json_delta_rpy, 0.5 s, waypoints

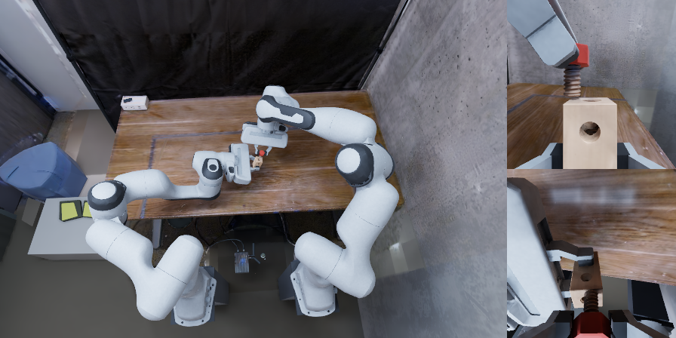R 500 -71 215, -62 22 -75, -7 -97 -23, 25. L 479 -47 147, 0 -97 -25, -100 -1 6, 29. Camera -108 5 1221, 46 -3 -89, -7 -100 0

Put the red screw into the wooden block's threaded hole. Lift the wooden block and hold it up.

{"right": {"position": {"x": -5.5, "y": -1.0, "z": 4.4}, "rotation": {"roll": 1.6, "pitch": 1.1, "yaw": 0.5}, "grip": 0.18}, "left": {"position": {"x": 2.1, "y": -0.7, "z": -4.2}, "rotation": {"roll": 0.2, "pitch": 0.0, "yaw": 0.2}, "grip": 0.24}}
